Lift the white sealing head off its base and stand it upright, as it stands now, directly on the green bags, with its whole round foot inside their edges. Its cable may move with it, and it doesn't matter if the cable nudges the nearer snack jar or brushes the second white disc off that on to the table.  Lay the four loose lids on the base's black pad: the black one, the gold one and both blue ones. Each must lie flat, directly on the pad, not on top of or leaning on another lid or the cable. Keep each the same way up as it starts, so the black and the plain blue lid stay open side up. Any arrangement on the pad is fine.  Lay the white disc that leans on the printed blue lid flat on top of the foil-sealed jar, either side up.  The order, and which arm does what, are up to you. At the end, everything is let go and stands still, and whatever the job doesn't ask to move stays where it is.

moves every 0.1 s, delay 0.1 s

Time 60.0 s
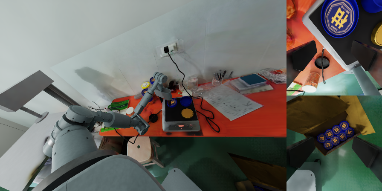C541 R618738211530591529567502426088e536643127 L487670388501600499571499430080e430631337 E550554

L500500500500500500495
L500500500500500500495
L500500500500500500495
L500500500500500500495
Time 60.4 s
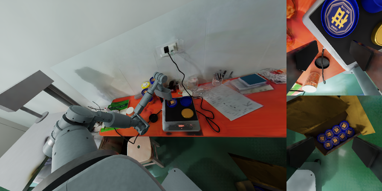C541 R618738211530591529567502426088e536643127 L487670388501600499571499430073e430631337 E550554

L500500500500500500495
L500500500500500500495
L500500500500500500495
L500500500500500500495
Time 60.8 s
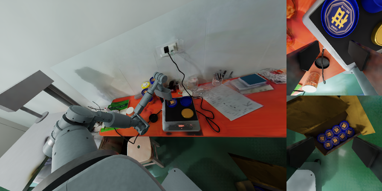C541 R618738211530591529567502426088e536643127 L487670388501600499571499430066e430631337 E550554

L499500500500500500495
L500500500500500500495
L500500500500500500495
L499500500500500500495
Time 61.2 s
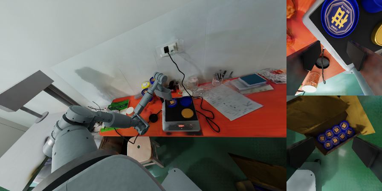C541 R618738211530591529567502426088e536643127 L487670388501600499571499430059e430631337 E550554

L500500500500500500495
L500500500500500500495
L500500500500500500495
L500500500500500500495
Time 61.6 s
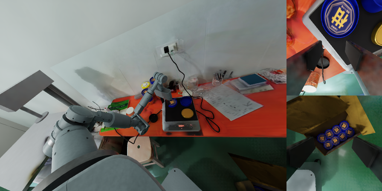C541 R618738211530591529567502426088e536643127 L487670388501600499571499430052e430631337 E550554

L500500500500500500495
L499500500500500500495
L500500500500500500495
L500500500500500500495
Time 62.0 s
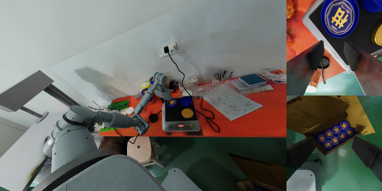C541 R618738211530591529567502426088e536643127 L487670388501600499571499430045e430631337 E550554

L500500500500500500495
L500500500500500500495
L499500500500499500495
L499500500500500500495
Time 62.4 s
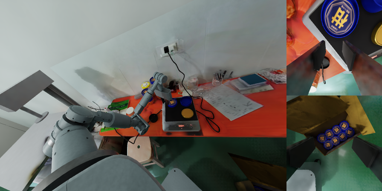C541 R618738211530591529567502426088e536643127 L487670388501600499571499430037e430631337 E550554

L500500500500500500495
L500500500500500500495
L500500500500500500495
hold
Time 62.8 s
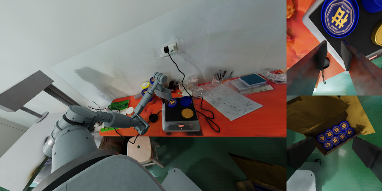C541 R618738211530591529567502426088e536643127 L487670388501600499571499430030e430631337 E550554

hold
hold
L490506499e491504495
L464521495499499499500e468513485
L433536490498499498500e442520472
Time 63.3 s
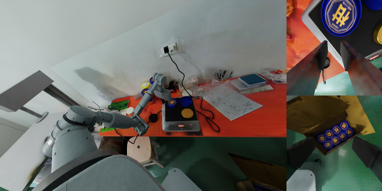C541 R618738211530591529567502426088e536643127 L484672388501600499571498430028e425633334 E550554

L410540486e425519463
L404533486500499502500e422512462
L416521488501500503500e433504467
L445510492e456500477
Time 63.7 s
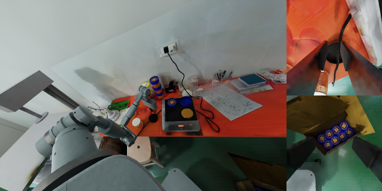C541 R618738211530591529567502426088e536643127 L449686383502600498572498430028e399639322 E550554

L477503495e481499489
L495500499
hold
hold
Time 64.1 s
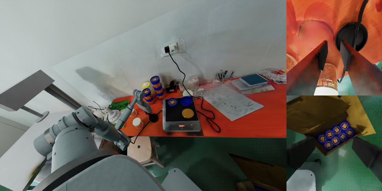C541 R618738211530591529567502426088e536643127 L439688381500600498572499430028e390639317 E550554

hold
L504505500501500500500
L507510501
L506509500
L503510500
L501513500
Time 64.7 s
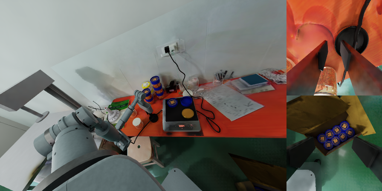C541 R618738211530591529567502426088e536643127 L441690382501600500571500430028e390639317 E550554

L500514499
L500514499
L500508499501500500495e503503493
L500502499501500500495e503502495
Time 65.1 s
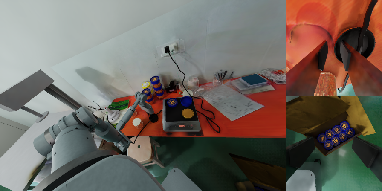C541 R618738211530591529567502426088e536643127 L442695383501600500572500430027e390639316 E550554

L501501499500500500491
L500500500500500500491
L500500500500500500491
L500500500500500500492
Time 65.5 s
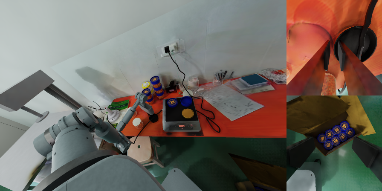C541 R618738211530591529567502426088e536643127 L442696382500600501572500430015e391640314 E550554

L500500501500500500494
L500500500500500500495
L500500500500500500495
L500500500500500500495
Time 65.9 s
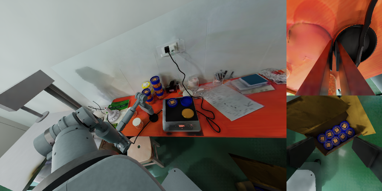C541 R618738211530591529567502426088e536643127 L442696382501600501571500430005e391640314 E550554

hold
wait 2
L499498504500500500505
L498497508
L497498512
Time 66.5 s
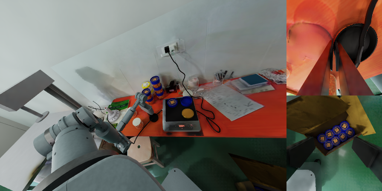C541 R618738211530591529567502426088e536643127 L441696382501600500571500430004e391640315 E550554

L496499513
L495499514
L495500514
L496500514
